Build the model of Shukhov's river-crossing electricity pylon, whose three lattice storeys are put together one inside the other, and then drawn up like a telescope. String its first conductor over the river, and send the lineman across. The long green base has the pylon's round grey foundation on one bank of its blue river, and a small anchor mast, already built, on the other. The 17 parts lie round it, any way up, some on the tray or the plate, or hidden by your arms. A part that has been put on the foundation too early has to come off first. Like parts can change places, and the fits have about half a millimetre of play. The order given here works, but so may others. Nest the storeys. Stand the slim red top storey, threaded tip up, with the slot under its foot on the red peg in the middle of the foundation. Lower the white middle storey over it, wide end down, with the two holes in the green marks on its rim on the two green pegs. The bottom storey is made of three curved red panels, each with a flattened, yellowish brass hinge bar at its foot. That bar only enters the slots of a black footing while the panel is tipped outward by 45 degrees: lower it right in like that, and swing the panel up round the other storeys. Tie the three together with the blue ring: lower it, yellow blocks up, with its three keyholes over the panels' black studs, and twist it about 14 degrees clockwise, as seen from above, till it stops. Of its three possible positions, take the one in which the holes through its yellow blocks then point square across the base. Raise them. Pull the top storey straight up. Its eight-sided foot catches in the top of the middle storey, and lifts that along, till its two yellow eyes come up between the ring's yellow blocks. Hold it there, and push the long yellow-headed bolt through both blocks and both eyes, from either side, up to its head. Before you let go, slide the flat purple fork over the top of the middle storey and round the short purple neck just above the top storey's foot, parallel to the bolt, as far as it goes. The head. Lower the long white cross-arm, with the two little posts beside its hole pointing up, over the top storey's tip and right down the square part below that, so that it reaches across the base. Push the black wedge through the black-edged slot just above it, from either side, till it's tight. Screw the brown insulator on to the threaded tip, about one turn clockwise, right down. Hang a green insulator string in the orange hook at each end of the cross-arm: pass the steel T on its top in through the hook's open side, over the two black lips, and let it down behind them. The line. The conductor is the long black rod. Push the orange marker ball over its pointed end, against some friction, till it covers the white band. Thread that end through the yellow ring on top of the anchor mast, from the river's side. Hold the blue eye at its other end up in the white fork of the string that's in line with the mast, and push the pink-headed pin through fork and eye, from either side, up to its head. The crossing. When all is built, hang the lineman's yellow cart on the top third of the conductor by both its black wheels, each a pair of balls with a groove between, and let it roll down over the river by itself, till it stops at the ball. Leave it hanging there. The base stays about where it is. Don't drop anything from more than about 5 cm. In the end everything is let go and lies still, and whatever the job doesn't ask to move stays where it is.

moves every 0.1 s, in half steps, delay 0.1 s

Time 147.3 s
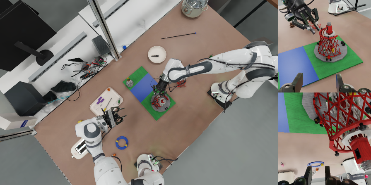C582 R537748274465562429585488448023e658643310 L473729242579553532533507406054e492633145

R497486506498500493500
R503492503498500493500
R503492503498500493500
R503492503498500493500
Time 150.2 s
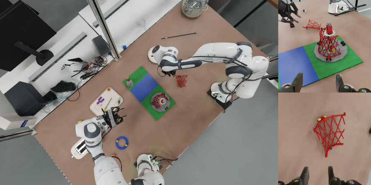C582 R581760326556576469574437479032e646657318 L473729242579553532533507406054e492633145

R500516511498490493500
R493512502494494497500
R491508497494494500500
R493508496494494500500
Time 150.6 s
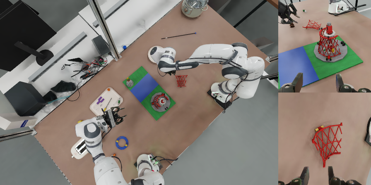C582 R582761329560575471573434480032e643660318 L473729242579553532533507406054e492633145

R491510494494494500500
R494512494494494500500
R496510496494496500500
R496508499494496500500
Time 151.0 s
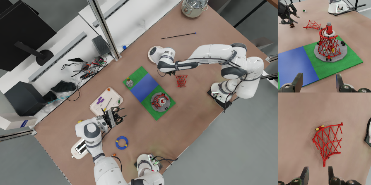C582 R581762328561574472573434482032e642661318 L473729242579553532533507406054e492633145

hold
hold
R500496500
R501494499
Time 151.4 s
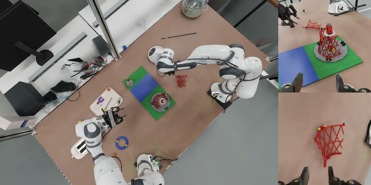C582 R581762328561574471573433484032e641662319 L473729242579553532533507406054e492633145

R501496499
R503496497
R503498497
R503498497
R503498497
R503498497
R503498497
R503498497
R503498497
R503498497
R503498497
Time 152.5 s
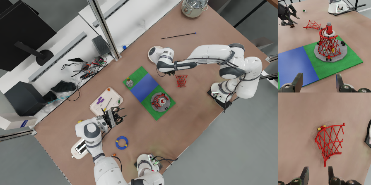C582 R581762328561574471573434484032e642662319 L473729242579553532533507406054e492633145

R503498497
R517516491
R532534484
R548554477
R556568474501502504500
R562572471
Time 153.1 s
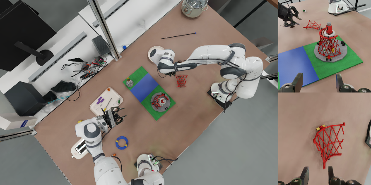C582 R585768326562573471572433484032e643660318 L473729242579553532533507406054e492633145

R565570471
R563564469
R555556472
R544542478
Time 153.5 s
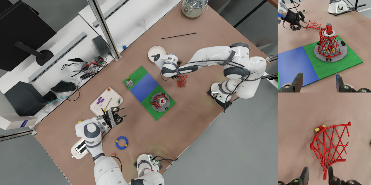C582 R593777323561573471572433483032e645658317 L473729242579553532533507406054e492633145

R535534481
R527528484
R520524486
R514518488
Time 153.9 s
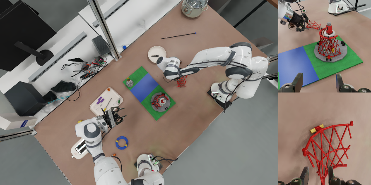C582 R599783320562573471572433483032e646656317 L473729242579553532533507406054e492633145

R510516490
R507516493
R504516493
R504518493
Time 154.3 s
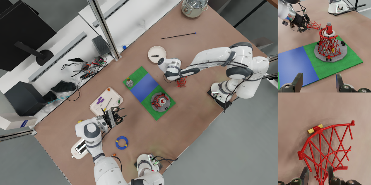C582 R602785319562573471572433483032e646655317 L473729242579553532533507406054e492633145

R503518491
R501516493
R497510494
R496508496
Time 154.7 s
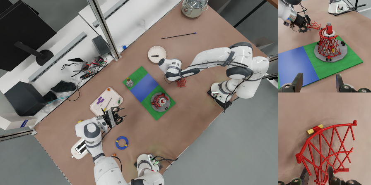C582 R603787318561573471572433483032e646655317 L473729242579553532533507406054e492633145

R493506496
R493504496
R493504496
R494504497
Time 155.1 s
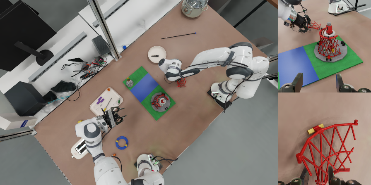C582 R603787318561574471573434483032e646655317 L473729242579553532533507406054e492633145

hold
hold
hold
hold
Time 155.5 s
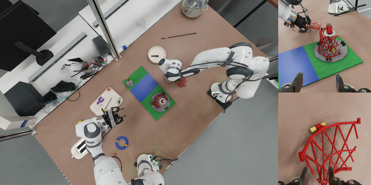C582 R602788318560575471574434483032e646655317 L473729242579553532533507406054e492633145

hold
hold
hold
hold
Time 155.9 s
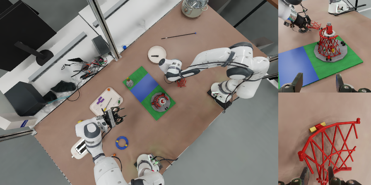C582 R602788318560575471574435483032e646655316 L473729242579553532533507406054e492633145

hold
hold
hold
R500500500500498500468
R500500500500500500468
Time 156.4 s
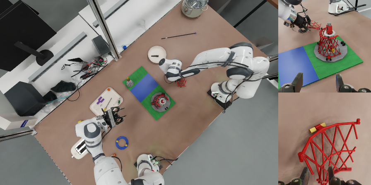C582 R602788318560575471574435483031e646655316 L473729242579553532533507406054e492633145

R500500500500500500470
R500500500500500500485
R500500500500500500494
R500502500500500500494
